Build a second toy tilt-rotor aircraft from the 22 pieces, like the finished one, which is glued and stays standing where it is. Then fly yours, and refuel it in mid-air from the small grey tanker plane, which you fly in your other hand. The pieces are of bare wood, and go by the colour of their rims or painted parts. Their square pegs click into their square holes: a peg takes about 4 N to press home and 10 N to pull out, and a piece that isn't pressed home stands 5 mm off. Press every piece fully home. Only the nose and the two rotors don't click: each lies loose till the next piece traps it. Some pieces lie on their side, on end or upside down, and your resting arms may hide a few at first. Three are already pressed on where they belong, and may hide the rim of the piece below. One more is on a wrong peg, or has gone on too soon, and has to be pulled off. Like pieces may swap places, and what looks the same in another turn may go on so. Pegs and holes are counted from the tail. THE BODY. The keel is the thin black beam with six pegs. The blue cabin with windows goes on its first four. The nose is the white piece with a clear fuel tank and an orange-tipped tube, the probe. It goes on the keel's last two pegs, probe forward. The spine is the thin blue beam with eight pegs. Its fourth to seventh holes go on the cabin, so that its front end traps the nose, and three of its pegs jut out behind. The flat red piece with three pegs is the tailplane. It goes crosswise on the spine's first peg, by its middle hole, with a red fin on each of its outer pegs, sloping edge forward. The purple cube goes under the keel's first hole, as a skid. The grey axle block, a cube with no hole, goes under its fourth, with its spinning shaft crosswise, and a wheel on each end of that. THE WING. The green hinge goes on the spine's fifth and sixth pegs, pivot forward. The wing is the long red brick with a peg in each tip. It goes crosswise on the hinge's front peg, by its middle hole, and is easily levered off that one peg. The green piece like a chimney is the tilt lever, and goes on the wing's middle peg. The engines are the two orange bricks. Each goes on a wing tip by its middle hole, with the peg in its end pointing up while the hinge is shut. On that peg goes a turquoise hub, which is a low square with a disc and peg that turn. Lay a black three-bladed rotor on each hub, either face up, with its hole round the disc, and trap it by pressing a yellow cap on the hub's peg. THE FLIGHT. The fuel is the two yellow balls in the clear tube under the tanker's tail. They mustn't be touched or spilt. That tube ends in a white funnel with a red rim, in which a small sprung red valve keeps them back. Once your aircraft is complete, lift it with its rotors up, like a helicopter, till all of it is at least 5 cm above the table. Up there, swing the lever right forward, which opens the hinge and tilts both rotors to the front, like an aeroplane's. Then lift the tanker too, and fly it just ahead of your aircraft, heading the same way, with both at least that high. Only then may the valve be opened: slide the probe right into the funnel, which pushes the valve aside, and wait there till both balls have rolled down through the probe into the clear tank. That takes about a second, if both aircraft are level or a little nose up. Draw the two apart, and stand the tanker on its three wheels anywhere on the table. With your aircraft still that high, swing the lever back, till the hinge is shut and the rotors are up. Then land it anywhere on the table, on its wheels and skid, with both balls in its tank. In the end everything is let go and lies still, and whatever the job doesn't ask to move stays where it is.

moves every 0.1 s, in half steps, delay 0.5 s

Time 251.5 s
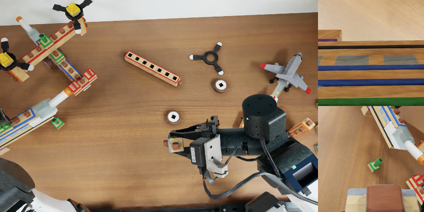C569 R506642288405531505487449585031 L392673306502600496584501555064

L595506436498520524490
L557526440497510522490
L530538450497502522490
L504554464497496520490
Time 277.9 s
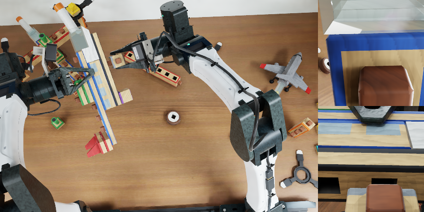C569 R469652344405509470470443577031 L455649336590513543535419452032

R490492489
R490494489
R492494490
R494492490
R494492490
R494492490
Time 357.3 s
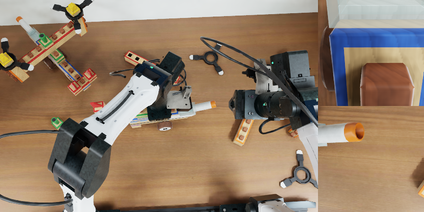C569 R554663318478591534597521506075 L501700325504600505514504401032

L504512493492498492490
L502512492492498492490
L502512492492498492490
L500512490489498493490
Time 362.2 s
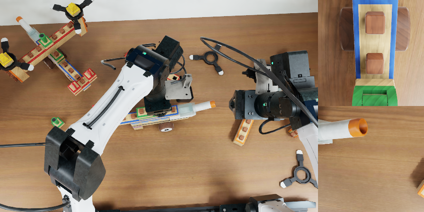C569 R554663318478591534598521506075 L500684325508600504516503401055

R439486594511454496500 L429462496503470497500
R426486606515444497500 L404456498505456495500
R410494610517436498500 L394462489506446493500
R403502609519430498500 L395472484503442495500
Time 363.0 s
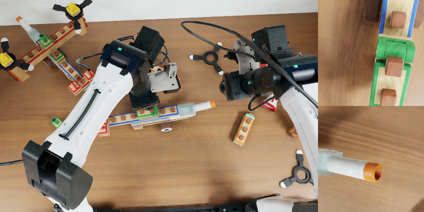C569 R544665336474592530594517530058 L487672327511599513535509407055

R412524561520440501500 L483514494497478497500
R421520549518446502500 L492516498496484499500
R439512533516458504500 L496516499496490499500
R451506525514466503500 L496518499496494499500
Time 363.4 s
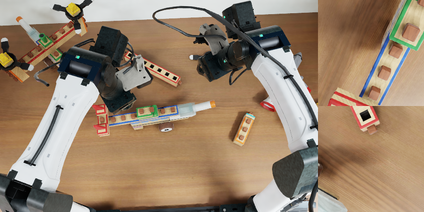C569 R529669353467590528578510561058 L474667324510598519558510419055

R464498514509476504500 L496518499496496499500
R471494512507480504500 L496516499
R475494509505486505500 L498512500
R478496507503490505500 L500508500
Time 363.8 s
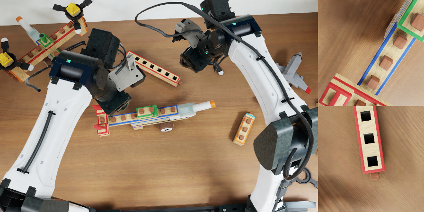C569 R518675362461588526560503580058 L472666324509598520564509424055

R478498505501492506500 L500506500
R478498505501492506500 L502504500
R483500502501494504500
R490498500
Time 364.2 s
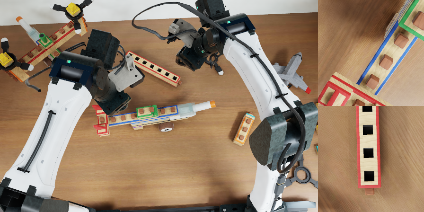C569 R516675363460588526554499584058 L471668324509598519565509425055

R496498501
hold
hold
hold
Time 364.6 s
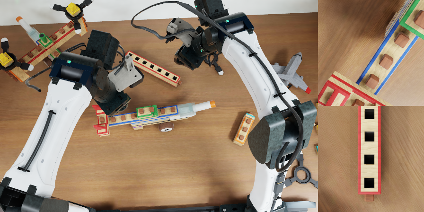C569 R514675364458587526551500586058 L471668324509598519566508425055

hold
R498516500496500499500
R494532499495500497500
R480570506491498496500
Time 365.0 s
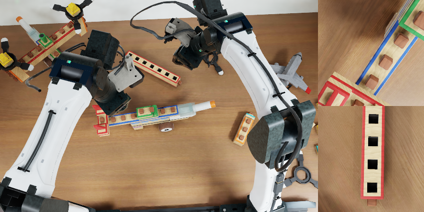C569 R514674364457586526551500586058 L471668324509598519566508425055

R467602509489498493500
R461638507487500493500
R460658503485502492500
R469644501487504493500
R477624501491508494500
R489586502495508495500
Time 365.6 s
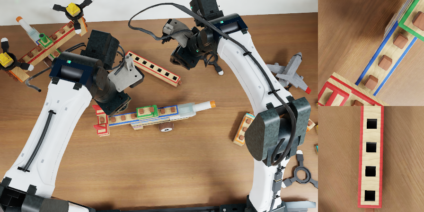C569 R510681367456586525549499587058 L471668324510598519565508425055

R498562500495510495500
R506540499497510495500
R508528500499508496500
R512540491494508492500
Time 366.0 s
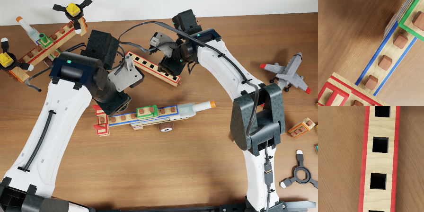C569 R501700370455586523547500588058 L471668324510598518565508425055

R514554483490506491500
R512570482488506489500
R510576486488506489500
R507572487492506492500
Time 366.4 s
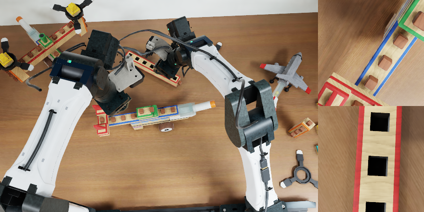C569 R498705373453584527548499588058 L471668324509598518565508425055

R506562491494506492500
R509552490494506492500
R511550490494506492500
R512538493495506495500
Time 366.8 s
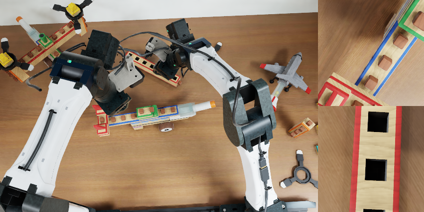C569 R498709373454585526548499588058 L471668324509598518565508425055

R512532493495508495500
R514528491496508493500
R515530487494506492500
R516530485494506492500
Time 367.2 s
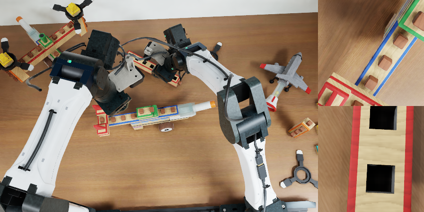C569 R496715374454585526548499588058 L471668324509598518565508425055

R516530485492506492500
R516530483492506492500
R516530485492506492500
R514526485493504494500
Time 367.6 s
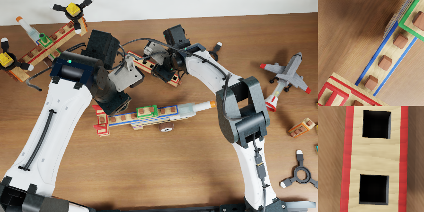C569 R496716375453584528548498587058 L471668324509598518565508425055

R509516490495504495500
R505508495
hold
hold
hold
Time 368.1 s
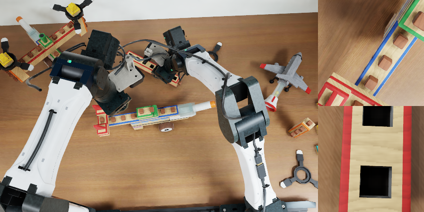C569 R497718374456586526550499587058 L471668324509598518565508425055

R500498500500498500460
R500498500500498500460
R500498502501500502464
R500498502502500500469
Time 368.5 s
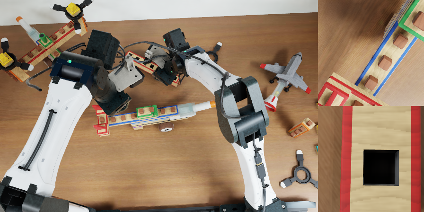C569 R498719373457587526551499586058 L471668324509598518565508425055

R500498502502500500469
R500498502502500500469
hold
hold
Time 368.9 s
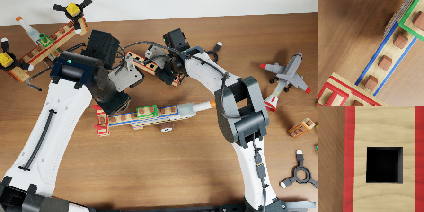C569 R498720373458587526551499586031 L471668324509598518565508425055

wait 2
R499480506503500503490 L489500495500496500500
R495460511507500504490 L480500489500490500500
R493420511509502506490 L454500477502476499500
R489378512512502511490 L432496466507464496500
R489350493508512520490 L427484462512456495500
R485328484507522530490 L433480464514454493500
R478312472505534548490 L453488474512462495500
R467318466501542564490 L466494480507468496500
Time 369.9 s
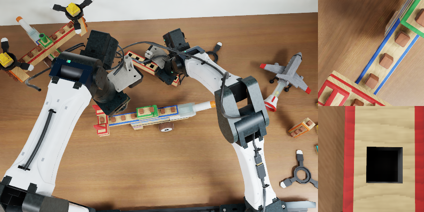C569 R498720373457587526551499586031 L470670323509598517567507426055

R465330455493542574490 L482496488505476495500
R468340443486540579490 L490496489506480493500
R475342430479534581490 L508492502515476481500
R479340421476530585490 L520486513524468469500
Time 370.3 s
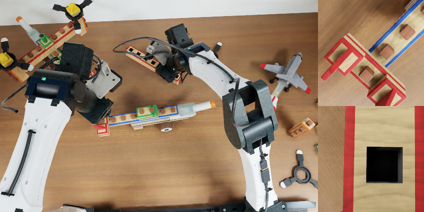C569 R499707370455585529557502582031 L459669319507597523581508442055

R488344411474522586490 L538472523531458448500
R492350402470514585490 L550462530534452432500
R501364391466506582490 L559444528534452416500
R505372384464500582490 L565434521529456404500
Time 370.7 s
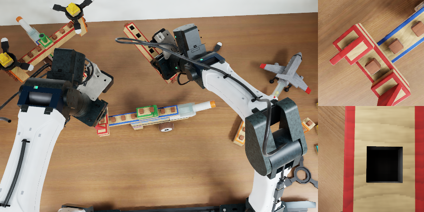C569 R495685365438565544570522568031 L456669319507596527587507452055

R511382375463492578490 L564420507522466396500
R516392370462486575490 L565414493517478391500
R524404364461478571490 L562408471512492390500
R527416360460472567490 L560406453505504390500
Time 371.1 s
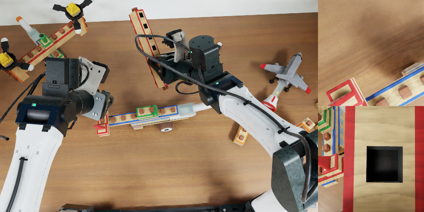C569 R494663351421535550560559554031 L462663328525580555595490471055

R529432361461468561490 L557412431498520397500
R530442363462464555490 L554418418492530404500
R528454379465464545490 L545434414488538419500
R525460395467466537490 L537446412485540433500
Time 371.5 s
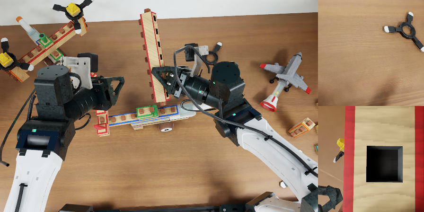C569 R497650335412510546534581547031 L470650332547550573585453477055

R517466420475470527490 L528464426482536453500
R514470440481476520490 L522476440482532465500
R507474461487482513490 L514482456485524476500
R504474472493486511490 L510488467490518483500
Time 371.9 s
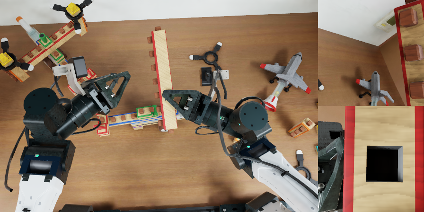C569 R502641314407486535500593537031 L478633325569510571550422463055

R505474481498492508490 L503492478492510490500
R503480486501494504490 L499498485495504495500
R503484488 L498500489
R502484490 L498500491
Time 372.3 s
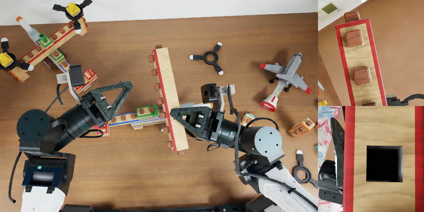C569 R505637302406476524481596522031 L483626315582492557520411459055

R502484490 L496500491
R502482490 L498502491
R502482492 L497500493
R501486494
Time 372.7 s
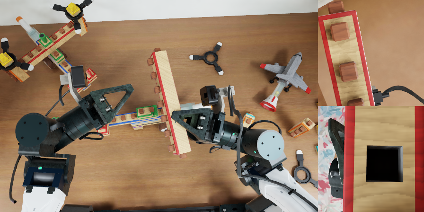C569 R505636300406474522478596519031 L484625313584491553515409461055

R500490498
R500492500
R500492500
R500492500
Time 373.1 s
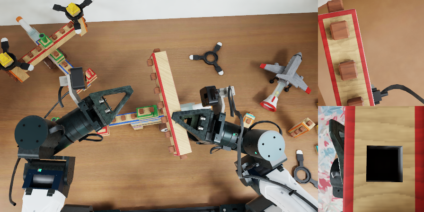C569 R505635300406473521477595520031 L483624312584490553514409460055

R500492500
R500492500
R500492500
R500492500
R500494502
R500496502
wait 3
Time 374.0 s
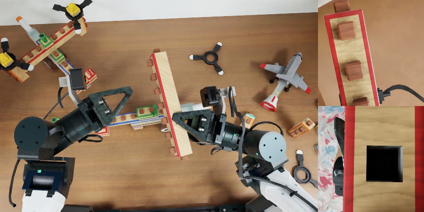C569 R505635299406473520477595520031 L483624312584490553514409461055

L512496491500504500500
L525490481500508500500
L545486465495510503500
L560480453493512504500
L554476453496506509500
L542474463499498512500
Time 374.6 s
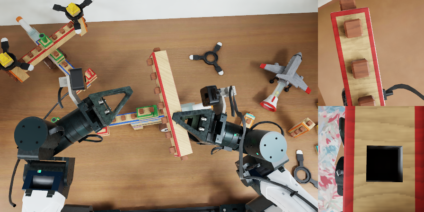C569 R505634299406473520477595521031 L483625312584491553514409461055

L523486479499492512500
L510492492501488513500
L499492504504488511500
L496488507506490508500
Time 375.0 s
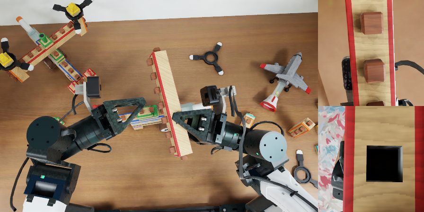C569 R505634299406473520477595521031 L491629306588499547514405472055

L512482509507496506500
L529484507507504504500
L542482514508504502500
L548484524508502502500
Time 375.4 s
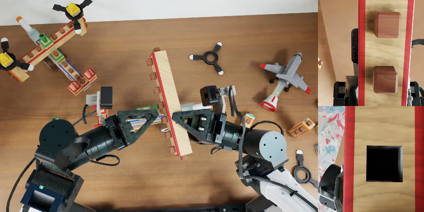C569 R505634299406473520477595521031 L496633301588510547521404482055

L543478529508498500500
L537472527511496498500
R497502487500494498490 L536476521509500498500
R490504479501488496490 L537478517507502497500
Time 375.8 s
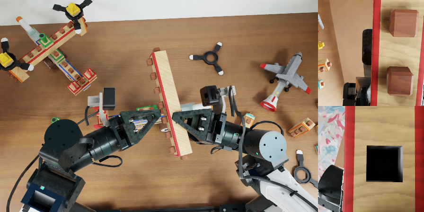C569 R505634299406473520477595521031 L497634302587514548524404483055

R488506471503484495490 L532476512507504497500
R484508463504480493490 L527476506507504497500
R483510459504476493490 L524476502505506497500
R481510457504474493490 L525478500505506497500
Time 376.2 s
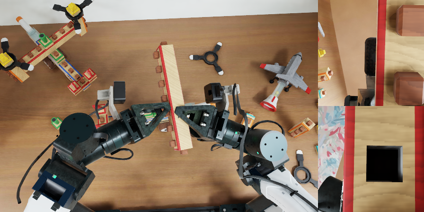C569 R507633303409471529476595521031 L502634307585513552526405482055

R481512459504474491490 L523478499505506497500
R481512459504474491490 L523480499505508497500
R481512457504474491490 L523480497505508497500
R479514456504474491490 L523482497502508499500
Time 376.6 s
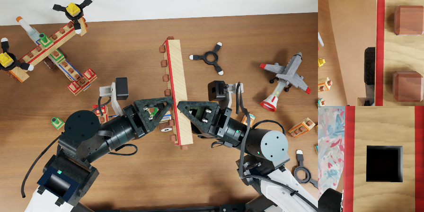C569 R508633305410470532476595522031 L503634308583512554526405481055

R479514456504474491490 L523482497502508499500
R479514458504474491490 L523482497502508499500
R479514456504474491490 L523482497502508499500
R481514457504474491490 L523482497502508499500
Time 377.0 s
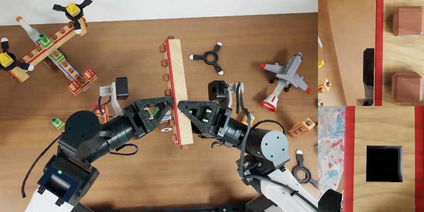C569 R508632305410469532476594522031 L503633309583511554526405481055

R479514458504474491490 L523482497502508499500
R479514456504474491490 L523482497502508499500
R479514456504474491490 L523482497502508499500
R479514456504474491490 L523482497502508499460
R479514456504474491490 L523482497502508499460
R481510457506476493490 L520494501500506500466
R483508457506476493490 L518506502498506501479
R483508457506476493490 L518506502498506501480
R483508457506476493490 L518504502498506501483
R481512457506476491490 L518504500500506502487
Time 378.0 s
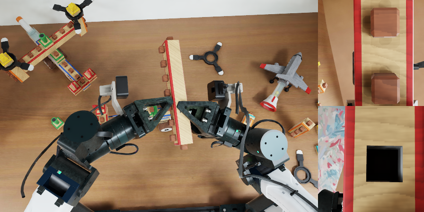C569 R508633305410471532476595521031 L503631308584509554524405479027

R481512457506476491490 L518504500500506502487
R481512457506476491490 L518504500500506502487
R481512457506476491490 L518504500500506502490
R481512457506476491490 L518504500500506502490
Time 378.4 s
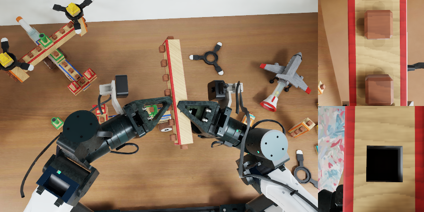C569 R508633305410470532476595521031 L503630308584509554524405479013

R481512457506476491490 L518504500500506502490
R481512457506476491490 L518504500500506502490
R481512457506476491490 L518504500500506502490
R481512457506476491490 L518504500500506502490
R481512457506476491490 L518504500500506502490
R481512457506476491490 L518504500500506502490
R481512457506476491490 L518504500500506502490
R481512457506476491490 L518504500500506502490
R481512457506476491490 L518504500500506502490
R481512457506476491490 L518504500500506502490
R481512457506476491490 L518504500500506502490
R481512457506476491490 L518504500500506502540
R481512457504476491490 L518504500500506502540
R481514457504476491490 L519502496500508500531
R477522458503474488490 L521494490502510499506
R477524458503474488490 L521496490502510499500
R477524460501474488490 L519496490502510499500
R477524460501474488490 L519496490500510500500
R477524460501474488490 L519496490500510500500
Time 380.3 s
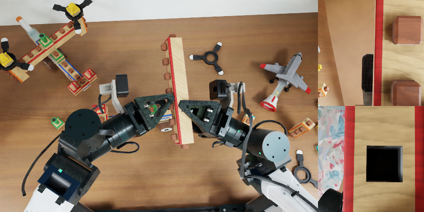C569 R508631305411468533475594523031 L503631310583511555525405480054

R477524460503474488490 L495486486505504497500
R477524460501474488490 L469480482507498496500
R477524460501474488490 L439480480506494499500
R485522470502480490490 L413476476508492502500
R502510499 L409488475506498510500
R505506512500506502490 L418498473502506517500
R507502514498508501490 L430492457504518517500
